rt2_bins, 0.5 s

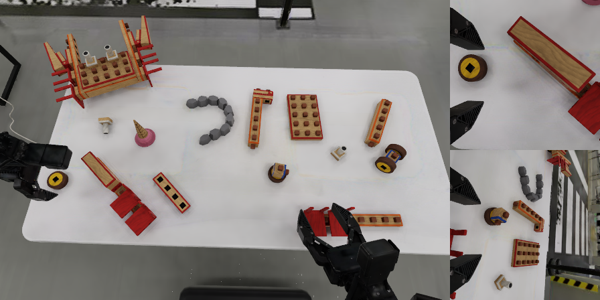R 327 -125 123, 85 19 -50, 22 -98 0, 73. L 402 536 62, 1 0 -100, -100 1 -1, 75. Camera 213 86 740, 39 1 -92, 2 -100 0

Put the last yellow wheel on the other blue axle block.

0 128 128 128 128 128 128 74 135 144 118 126 129 138 71
